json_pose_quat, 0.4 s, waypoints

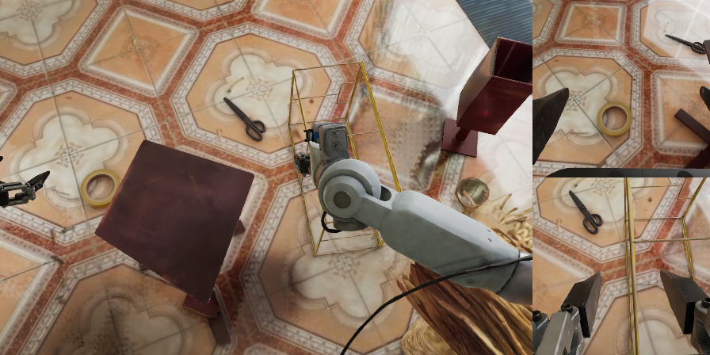R 569 -121 297, 63 4 -78, 7 -100 1, 51. L 543 439 386, 75 -34 -57, -39 -92 3, 101. Camera 103 17 1198, 42 -3 -91, -8 -100 0
{"right": {"position": [0.569, -0.121, 0.297], "rotation": [0.009, -0.942, -0.032, -0.334], "gripper": 0.051}, "left": {"position": [0.543, 0.439, 0.386], "rotation": [0.106, 0.869, -0.169, 0.453], "gripper": 0.101}}

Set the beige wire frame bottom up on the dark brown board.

{"right": {"position": [0.632, -0.118, 0.223], "rotation": [0.010, -0.944, -0.030, -0.329], "gripper": 0.032}}
